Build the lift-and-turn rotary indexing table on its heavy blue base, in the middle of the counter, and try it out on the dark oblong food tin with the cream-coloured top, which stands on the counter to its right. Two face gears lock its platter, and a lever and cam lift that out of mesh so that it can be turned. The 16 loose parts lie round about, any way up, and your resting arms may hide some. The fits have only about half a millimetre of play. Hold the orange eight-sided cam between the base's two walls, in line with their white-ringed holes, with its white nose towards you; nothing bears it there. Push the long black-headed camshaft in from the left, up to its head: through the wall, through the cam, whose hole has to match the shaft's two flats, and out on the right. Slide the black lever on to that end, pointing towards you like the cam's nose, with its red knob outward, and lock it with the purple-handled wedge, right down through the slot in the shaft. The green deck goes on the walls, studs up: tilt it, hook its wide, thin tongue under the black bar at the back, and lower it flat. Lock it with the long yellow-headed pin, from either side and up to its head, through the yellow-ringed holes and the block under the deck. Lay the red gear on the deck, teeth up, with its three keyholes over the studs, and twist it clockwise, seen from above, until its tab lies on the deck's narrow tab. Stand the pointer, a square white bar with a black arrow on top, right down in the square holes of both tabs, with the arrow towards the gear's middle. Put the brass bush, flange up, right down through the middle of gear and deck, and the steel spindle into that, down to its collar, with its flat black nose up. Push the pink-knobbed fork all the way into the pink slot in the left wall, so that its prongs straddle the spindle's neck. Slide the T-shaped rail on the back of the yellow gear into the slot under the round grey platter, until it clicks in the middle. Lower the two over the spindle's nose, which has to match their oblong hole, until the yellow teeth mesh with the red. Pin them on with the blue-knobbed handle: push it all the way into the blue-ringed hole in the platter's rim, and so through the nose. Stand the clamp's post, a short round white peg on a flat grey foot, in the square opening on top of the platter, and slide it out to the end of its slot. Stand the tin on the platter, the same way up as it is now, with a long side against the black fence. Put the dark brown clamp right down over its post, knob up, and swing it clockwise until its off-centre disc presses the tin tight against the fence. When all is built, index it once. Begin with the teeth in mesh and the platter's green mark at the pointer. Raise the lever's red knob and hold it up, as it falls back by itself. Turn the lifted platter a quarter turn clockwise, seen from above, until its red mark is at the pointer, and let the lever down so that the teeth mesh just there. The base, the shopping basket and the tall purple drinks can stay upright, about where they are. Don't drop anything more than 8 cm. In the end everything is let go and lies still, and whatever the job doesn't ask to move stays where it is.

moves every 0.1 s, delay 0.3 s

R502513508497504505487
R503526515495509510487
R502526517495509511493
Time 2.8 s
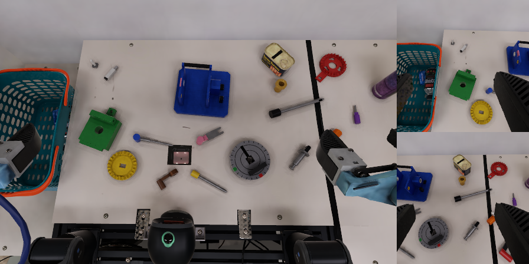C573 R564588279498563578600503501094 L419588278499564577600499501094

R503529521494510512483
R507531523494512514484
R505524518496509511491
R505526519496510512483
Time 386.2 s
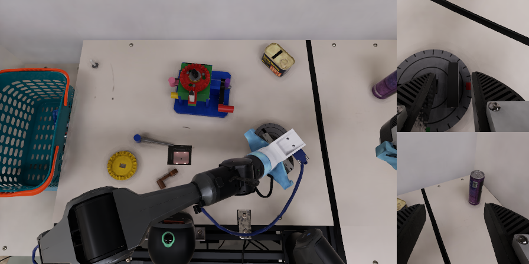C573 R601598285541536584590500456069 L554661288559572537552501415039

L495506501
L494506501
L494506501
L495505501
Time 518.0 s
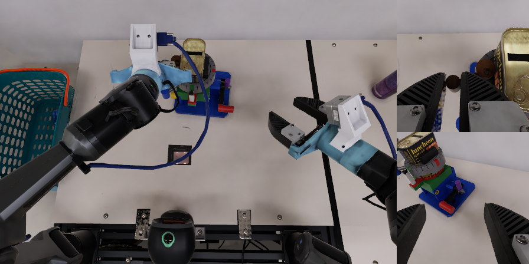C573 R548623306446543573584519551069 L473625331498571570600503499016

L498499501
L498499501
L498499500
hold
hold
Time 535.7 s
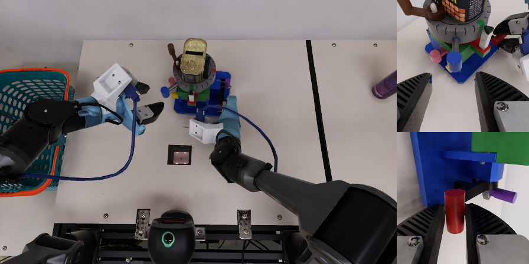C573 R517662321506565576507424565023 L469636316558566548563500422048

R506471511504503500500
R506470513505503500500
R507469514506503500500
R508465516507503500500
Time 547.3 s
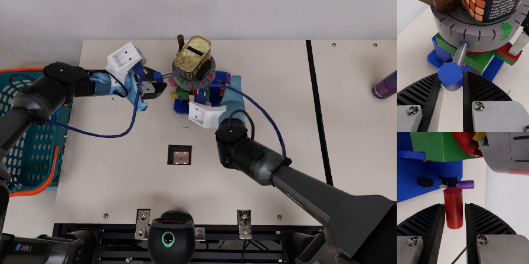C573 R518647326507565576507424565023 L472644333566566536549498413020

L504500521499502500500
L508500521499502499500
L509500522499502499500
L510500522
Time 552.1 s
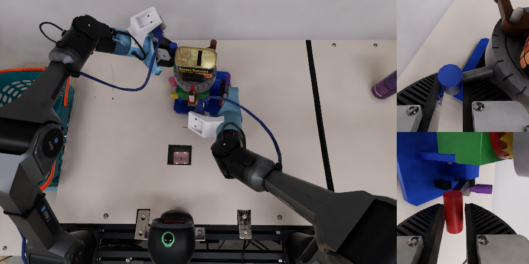C573 R517654323506564576508423564023 L482645355569567528538498408020

R503513495 L499503501
R503514495 L499503501
R504515495 L499503501
R504514495 L499503501
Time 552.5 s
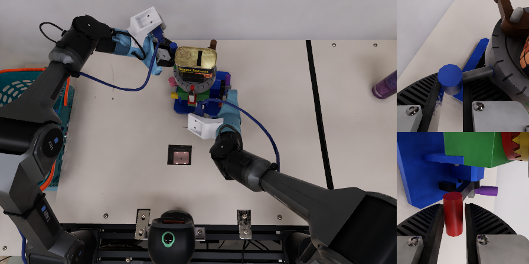C573 R517656323506564577508423563023 L482645355569567528538498408020

R504511495 L499503501
R504509495 L499503501
R504508495 L499503500
R504507495 L499503500
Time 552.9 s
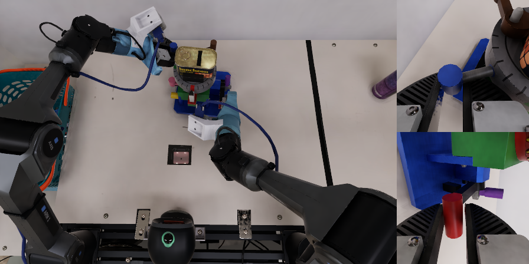C573 R517658322506564577508423563023 L482645355569567528538499408020

R504507495 L500502500
R504507495 L500502500
R503506496 L500502500
R502504497
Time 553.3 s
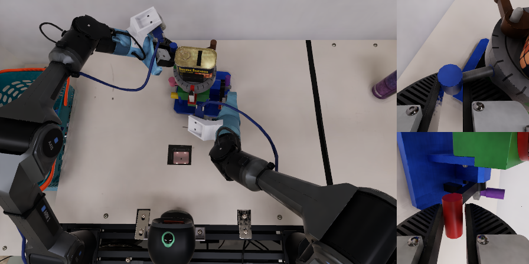C573 R517659322506564577508423563023 L482645355569566528538498408020

R501502498
hold
hold
hold
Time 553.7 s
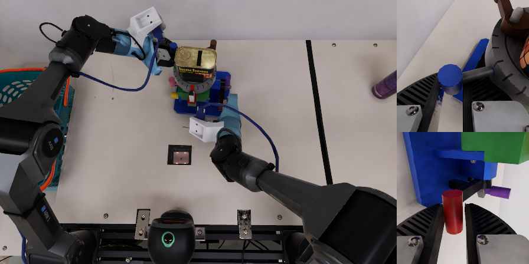C573 R518660321507565576508424564023 L482645355569566528538498408020

hold
R499500501500500500512 L500501500499500501515
R499500500500500500512 L500501500500500501515
R499500500500500500507 L500501500500500501510
R500500501
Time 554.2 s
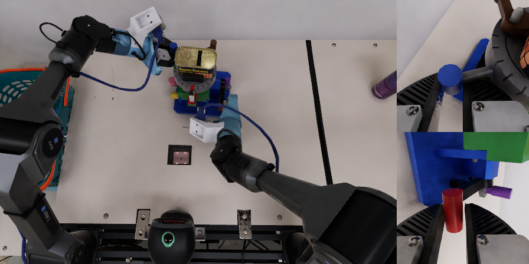C573 R518660321507565576508424565025 L482646355569566528539498408022

R500500501 L501501498
L501501498
L501501498
L501501498
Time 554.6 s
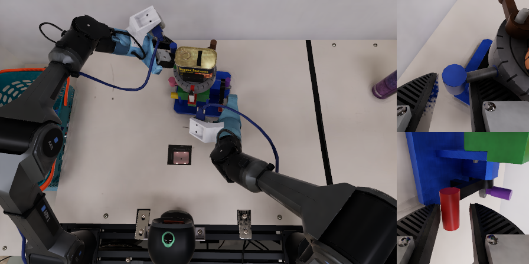C573 R518660321507565576508424565034 L481646356569566529540498408034

L501501498
L501500498
hold
hold
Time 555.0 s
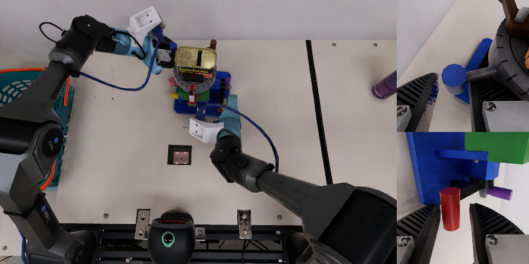C573 R518661321507565576507424565034 L481646356569567529540498408034

hold
R502488490500501500500 L489493493
R504477481500503500500 L478485487499501501500
R505478482 L478486488
R509479484498506500500 L474481484498497498513
R511480485495508502500 L470479481497493496513
R510483488495507502500 L474482484498493496508
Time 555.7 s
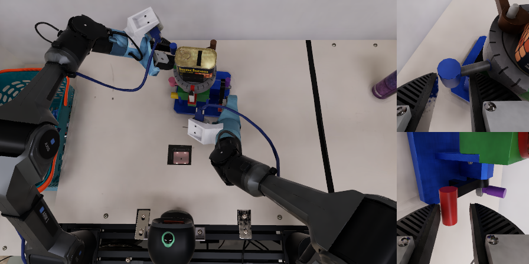C573 R517658319506565576509424565034 L480645354569567527539497408034

R510487491493508504509 L473482483498490494516
R512491492492509505509 L471484479498488493515
R513492492490510506505 L469485474498486492509
R515492492489510506507 L466485475499484493508
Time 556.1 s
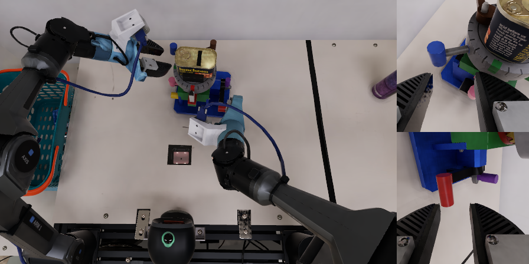C573 R519651315510569572514427567036 L474639345570567525540492409050

R514492493489509507507 L466485476500483493507
R512492493489508508500 L465486476500482493500
R509494494492506506500 L473489485501486495500
R509493494492506508506 L473490484502485496500
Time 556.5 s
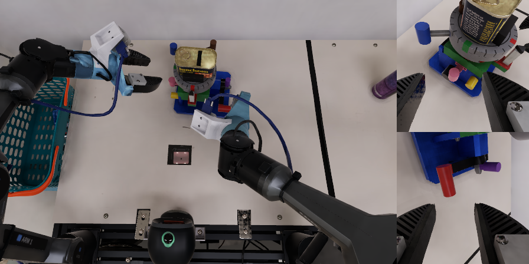C573 R522649313511577563526436573047 L467636333572563528548484414066

R510491494492506509506 L470489481503483496500
R511489494491507511500 L467489476503481495500
R510488494491507513507 L465488475504480495500
R510487493490507514506 L465489474506479495500
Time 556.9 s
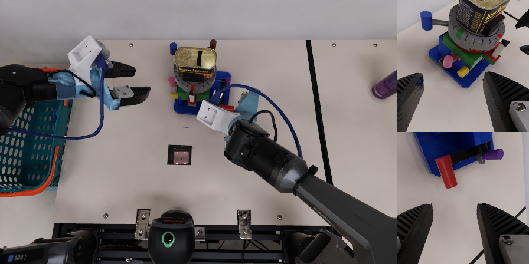C573 R525647312509583554536446576053 L460632324572559537558480421068

R508488493492506513500 L469490478506480496500
R508487493492505516507 L469491478507479497500
R509487493492505518507 L467492476508478498500
R506488494494504515500 L472494483507482499500
